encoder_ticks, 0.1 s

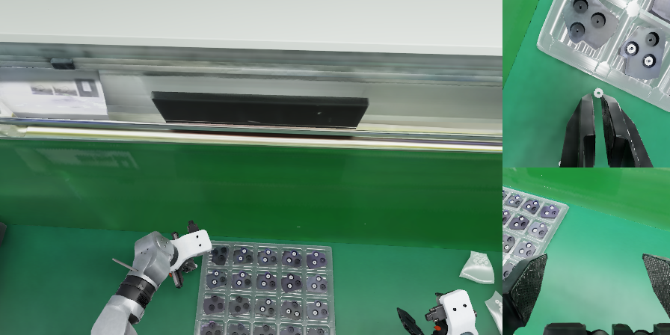R joints -3 -44 -48 -38 -3 81 84, 229 -273 156, 72 35 -60, 38 -92 -8, 82. L joints -65 60 -61 22 -25 35 -62, 327 185 29, 11 -33 -94, -91 -42 4, 6. Camera 28 36 1013, 50 3 -87, 4 -100 -1
2016,1552,1504,1616,2012,2974,3004,82,1304,2731,1356,2302,1766,2451,1347,6

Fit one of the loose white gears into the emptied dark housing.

2016,1552,1504,1616,2012,2974,3004,82,1275,2691,1364,2294,1762,2499,1375,2
